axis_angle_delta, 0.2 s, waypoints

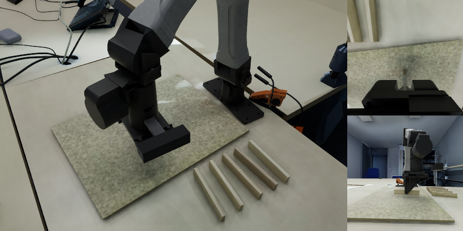R 295 35 36, -2 0 -100, 100 0 -2, 6. Camera 428 440 496, -35 -64 -68, -87 49 -1

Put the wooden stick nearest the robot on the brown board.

position: 0.0 0.0 -0.4; rotation: 0.36 -0.22 -0.90 0.1; gripper: 0.0
